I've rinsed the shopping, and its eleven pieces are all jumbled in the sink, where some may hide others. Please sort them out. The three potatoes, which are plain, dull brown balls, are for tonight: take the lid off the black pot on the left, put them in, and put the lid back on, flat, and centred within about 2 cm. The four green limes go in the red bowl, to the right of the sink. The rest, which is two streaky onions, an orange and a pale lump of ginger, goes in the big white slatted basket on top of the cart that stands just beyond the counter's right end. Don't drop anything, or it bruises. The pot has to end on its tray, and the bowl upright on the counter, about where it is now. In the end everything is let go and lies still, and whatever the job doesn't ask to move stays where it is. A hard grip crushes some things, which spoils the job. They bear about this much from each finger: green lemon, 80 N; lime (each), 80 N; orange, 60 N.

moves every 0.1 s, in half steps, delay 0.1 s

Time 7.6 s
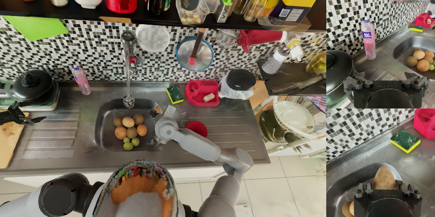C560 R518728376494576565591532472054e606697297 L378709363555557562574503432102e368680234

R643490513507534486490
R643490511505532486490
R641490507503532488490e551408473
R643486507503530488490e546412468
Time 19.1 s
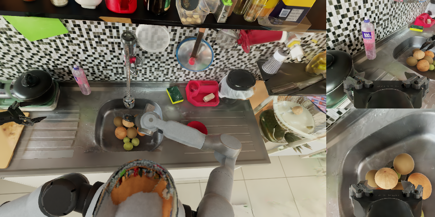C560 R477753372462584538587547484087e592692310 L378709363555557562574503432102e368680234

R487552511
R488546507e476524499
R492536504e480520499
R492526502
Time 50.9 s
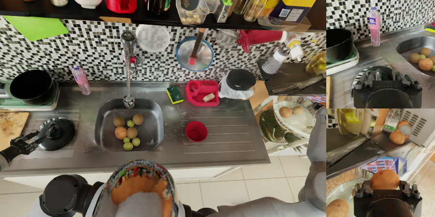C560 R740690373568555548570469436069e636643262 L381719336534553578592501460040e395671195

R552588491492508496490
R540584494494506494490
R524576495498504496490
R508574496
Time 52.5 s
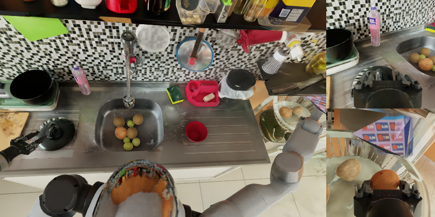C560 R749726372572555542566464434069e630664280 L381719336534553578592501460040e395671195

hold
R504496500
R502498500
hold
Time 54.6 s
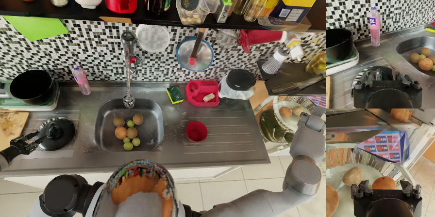C560 R744714372573555542565465433081e635653270 L381719336534553578592501460040e395671195

R414444506492488504500
R384460512486482507500
R368472511484478507500
R357490513482474509500
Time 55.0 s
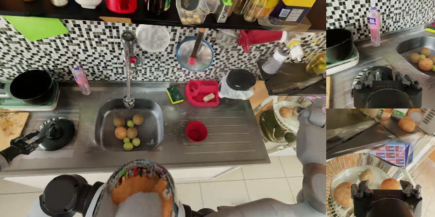C560 R726702374567560544571463441081e637644258 L381719336534553578592501460040e395671195

R358502509482474509500
R360512505482474509500
R364518501478472507500e476410493
R364524503480472505500e472420505
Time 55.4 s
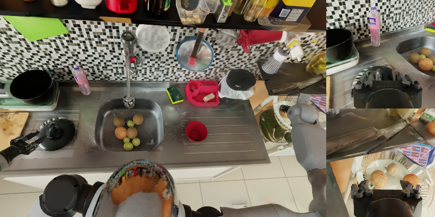C560 R697702376554569548583463459081e636635252 L381719336534553578592501460040e395671195

R368528505482474505500
R366536507482474507500
R366538509482472507500e471450528
R368536509482472505500e470452532
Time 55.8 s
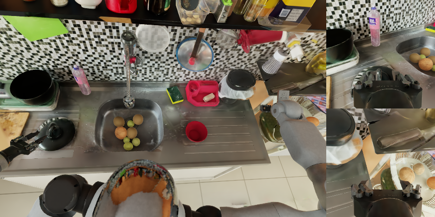C560 R669706379541577549591464480081e632623254 L381719336534553578592501460040e395671195

R370536507484474505500
R368540507484474505500
R366540507484472507500
R360536509488470507500
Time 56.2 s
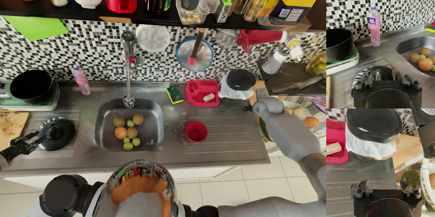C560 R643713381529583547594467501081e627616260 L381719336534553578592501460040e395671195

R364534507488472507500e468472544
R362536505488470509500e462470548
R370536501488470507500
R375544492486470507500
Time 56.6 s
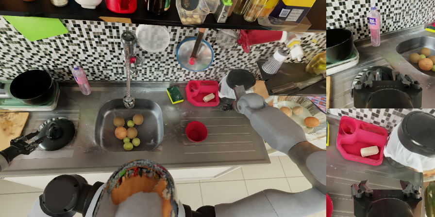C560 R614718383514588546593473523081e621612269 L381719336534553578592501460040e395671195

R366540495488468509500
R364534495490468509500
R363536489490468509500e459488550
R363538481491466511500e457488550
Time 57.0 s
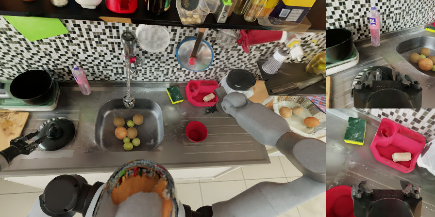C560 R587725382499591541587481545081e616611277 L381719336534553578592501460040e395671195

R371540475489464511500
R374542466489464511500
R368538465491464513500
R372538457489462513500
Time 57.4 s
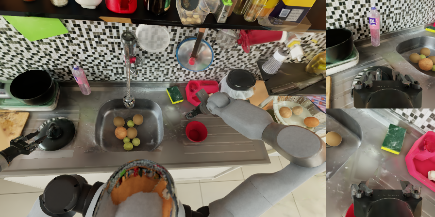C560 R560732377482593533574491567081e608610287 L381719336534553578592501460040e395671195

R373540450489462513500e460508548
R375538448491462514500e460512548
R381540442491460513500
R385544436489462513500
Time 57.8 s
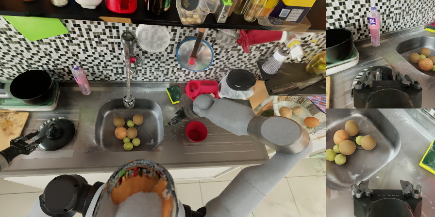C560 R534739367465592519552502585081e602613296 L381719336534553578592501460040e395671195

R382546434489462515500
R391550436491464514500e489568549
R397554437491466513500e492580548
R409546443491474513500
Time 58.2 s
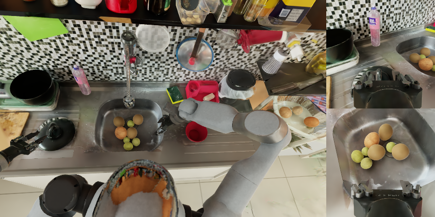C560 R512748354454589502527512596081e597622306 L381719336534553578592501460040e395671195

R424540454493478510500
R448530467494484506500e495554524
R465522476496488504500e507552514
R481508489498496504500
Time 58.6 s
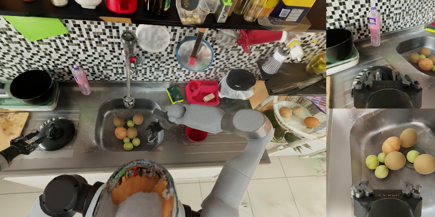C560 R499755346450586491511517598081e594633312 L381719336534553578592501460040e395671195

R494504496
hold
hold
hold
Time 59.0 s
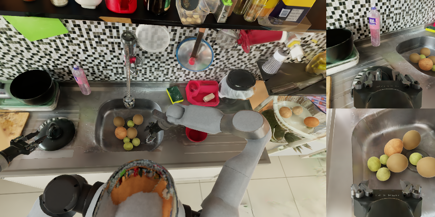C560 R497756345449585490510517598081e595636313 L381719336534553578592501460040e395671195

R496512496498500500486
R490522495500500500486
R478540493500500500490
R469552490e495564516
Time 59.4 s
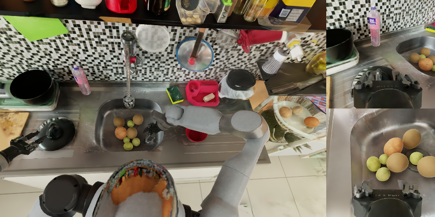C560 R496759345449585491511517598069e594639314 L381719336534553578592501460040e395671195

R465556490e497574516
R464550492
R472542495
R476536493
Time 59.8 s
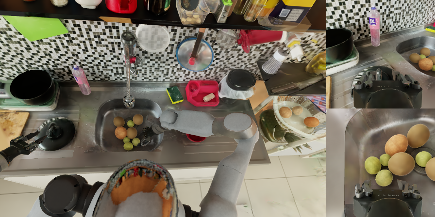C560 R490769343449585490510518598068e592650317 L381719336534553578592501460040e395671195

R482528497e498542504
R486522497e504540500
R492510496
hold
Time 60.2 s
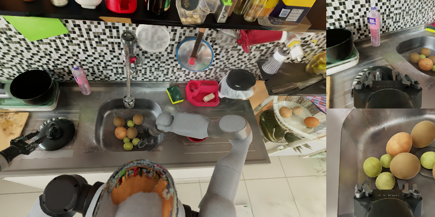C560 R486774342449585490510518598068e591657318 L381719336534553578592501460040e395671195

hold
hold
R500500500500500500460
R500500500500500500460
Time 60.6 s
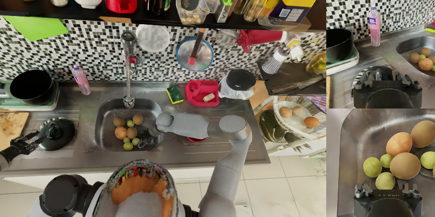C560 R486774342448585490510518598063e591657318 L381719336534553578592501460040e395671195

R500500500500500500460
R500500500500500500460
R500500500500500500460
R500500500500500500460
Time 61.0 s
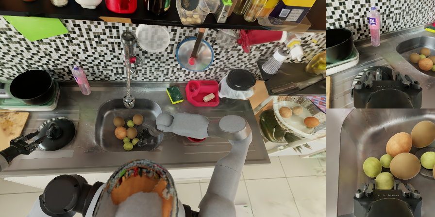C560 R486774342448585490510518598043e591657318 L381719336534553578592501460040e395671195

R500500500500500500460
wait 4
R504492500
R506482502
R508464504
R508450504
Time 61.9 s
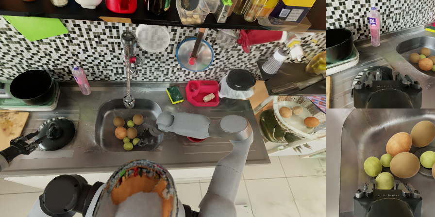C560 R487772342449585490510518598043e592655317 L381719336534553578592501460040e395671195

R522436507
R534428508502498498490e535456476
R555424513506496496490e540444468
R567422513506494496490
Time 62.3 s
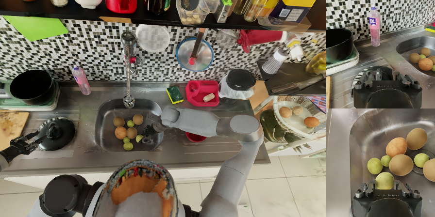C560 R493760343450586490509517598043e598647313 L381719336534553578592501460040e395671195

R589422517508494492490
R605426517509492487490
R617430516509492486490
R619434516511494487490
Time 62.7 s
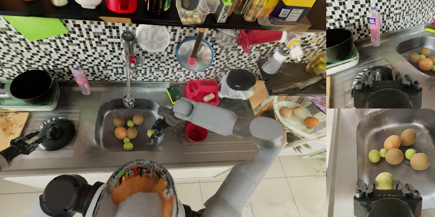C560 R511744346456589492504511599043e606633304 L381719336534553578592501460040e395671195

R625440516511494485490
R627444509511494485490
R627450509511494485490
R629454507511494485490
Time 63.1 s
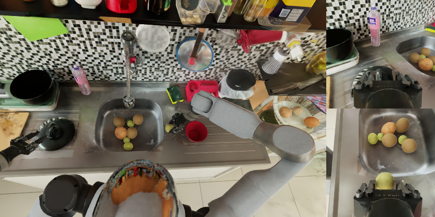C560 R535731349465594498499502600043e614622290 L381719336534553578592501460040e395671195

R623466508511496485490e543494434
R620476506509496486490e545508438
R606490503509496487490
R598496507509496489490
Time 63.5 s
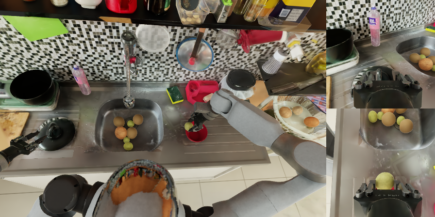C560 R560726351475597504494495600043e622620278 L381719336534553578592501460040e395671195

R590524499505498490490
R578544498506500492490e527532477
R546560496e524540493
R516568493
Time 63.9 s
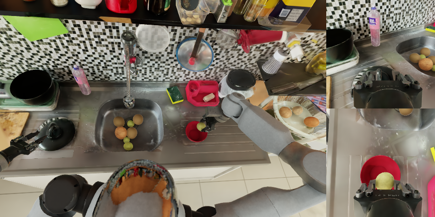C560 R577731352482598509492489599043e626623272 L381719336534553578592501460040e395671195

R500560496
R500554496
R500548496
R502544494e505526512
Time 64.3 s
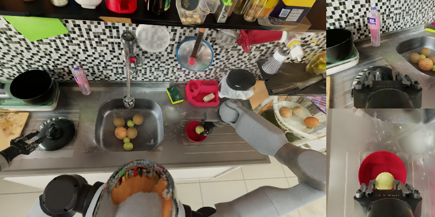C560 R577741352481598510492488599043e628629273 L381719336534553578592501460040e395671195

R504534494e504524508
R500522498
R500508502
hold
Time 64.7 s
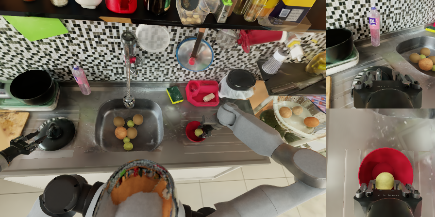C560 R578748351482598509492490599043e628632275 L381719336534553578592501460040e395671195

hold
hold
R500500502500500498514 L500500500500500500540
R500500502500500498514 L500500500500500500540
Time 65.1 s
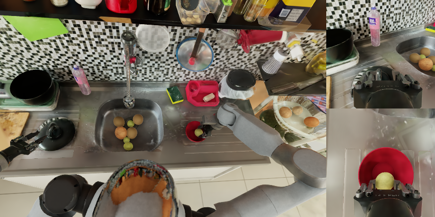C560 R578748351482598509492490599044e629632275 L381719336534553578592501460046e395671195

R500500500500500500512 L500500500500500500534
L500500500500500500515
L500500500500500500505
hold
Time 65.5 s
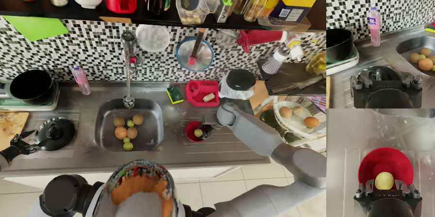C560 R578748351482598509492490599056e628632275 L381719336534553578592501460084e394671195

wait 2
R500490498 L510506507500504502500
R500480498 L521510515500510504500
R502462498 L546516530502520506500
R504450496 L560522539502526508500
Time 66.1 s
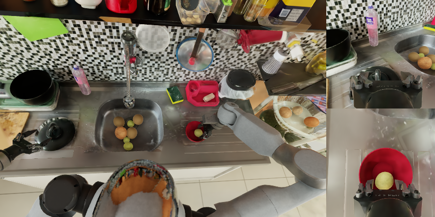C560 R578745351482598508492490599056e629631274 L384721338536553577589503456084e392671198

R504434496 L583530550501534512500
R502424492 L593536559503540516500
R497430486e514496461 L607538565503546518500
R495440476e516504459 L609540564501546518500
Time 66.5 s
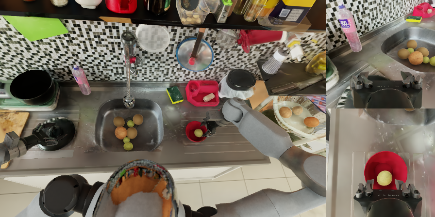C560 R579733349482598508492490599056e629627269 L401728348549557566575512434084e380672210

R493460476 L609538562501548520500
R495472482 L607538561501548522500
R497486490 L599538557503548522500
R500494498 L595538553503548524500
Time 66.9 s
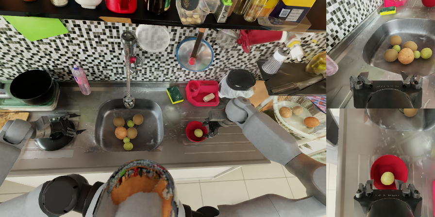C560 R578725345482598509492490599056e631627263 L424736361559565548545523413084e365670237

L581540548501544526500
L576538544501544526500
L564538539501544526500
L558536533503544528500
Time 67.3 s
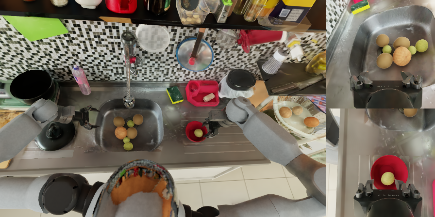C560 R578725344482598509492490599056e631627263 L442744370559575529509529405084e360664269

L545536526503544528500
L541532520501544528500
L529528517502540530500
L527524513503540528500
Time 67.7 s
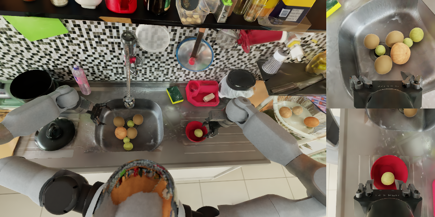C560 R578725344482598509492490599056e631627263 L452750375549586513472530409084e364657294

L520518509503534522500
L514514507501528520500
L508510504501520514500
L508506504501514510500
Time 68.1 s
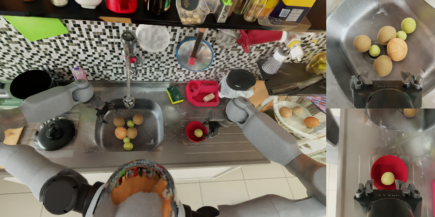C560 R578725344482598509492490599056e631627263 L457754376537593504447525419084e371654309

L500504502498506504500
hold
hold
hold
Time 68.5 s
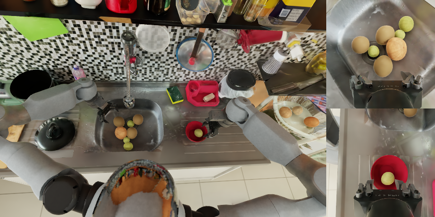C560 R578725344482598509492490599056e631627263 L457754376534594503443523421084e373653312

hold
L504512502498500502500
L510522503496502504500
L518542505492502506500
L520554509492502506500
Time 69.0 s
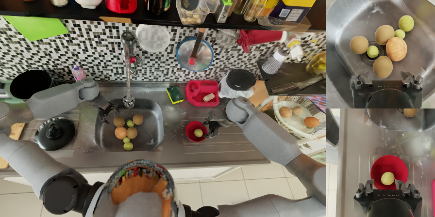C560 R578725344482598509492490599056e631627263 L459758376533595500442520421084e375653315

L516560505496500504500
L514558501
L512550497
L510542499
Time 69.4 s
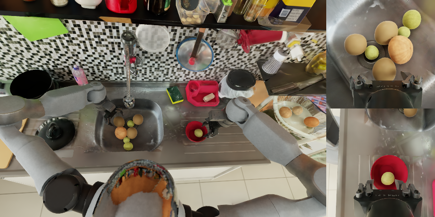C560 R578725344482598509492490599056e631627263 L463769377531595498441517421084e381654323

L506530502
L504524500e517494517
L504512502e513490513
hold
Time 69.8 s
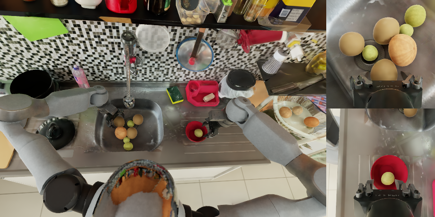C560 R578725344482598509492490599056e631627263 L464775376530595497441517421084e384655326

L500498504
hold
L502498502500500500460
L502500502500500500460
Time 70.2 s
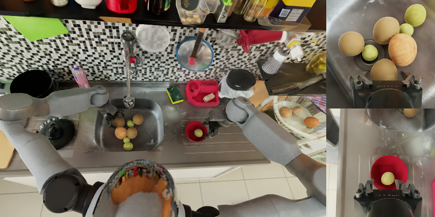C560 R578725344482598509492490599056e631627263 L464775377530595498441517421079e384654326

L500500500500500500460
L498500500500500500460
L500500500500500500460
L500500500500500500460
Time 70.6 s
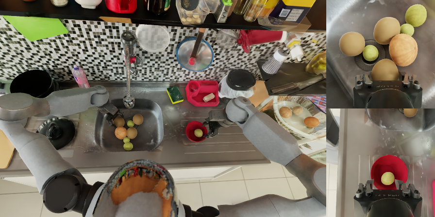C560 R578725344482598509492490599056e631627263 L464775377530595498441517421066e385654326

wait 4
L498490500
L496480500
L496462502
L498450502
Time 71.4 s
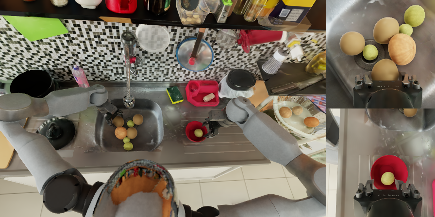C560 R578725345482598509492490599056e631627263 L463773377530595497441516421066e384653325

L490434505500500502490
L480426503498498502490
L460418508498492506490
L440416509499488510490
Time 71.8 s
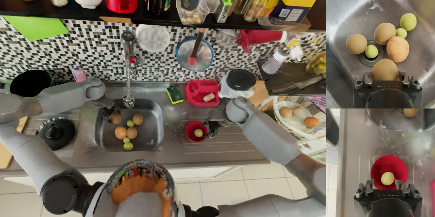C560 R578725345482598509492490599056e631627263 L459760377527596496442513420066e380650321

L425412512497484512490
L411412513495480516490
L401416515497478518490
L397418515497478518490
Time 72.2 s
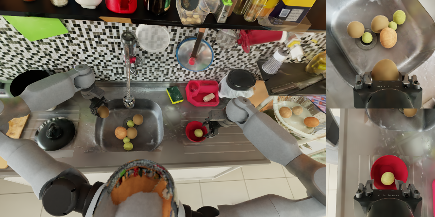C560 R578725345482598509492490599056e631627263 L441743378517598495451504413066e375647313

L393420514497476516490
L391422516499476516490e495444472
L391426516499476518490e509402474
L379426514499476522490
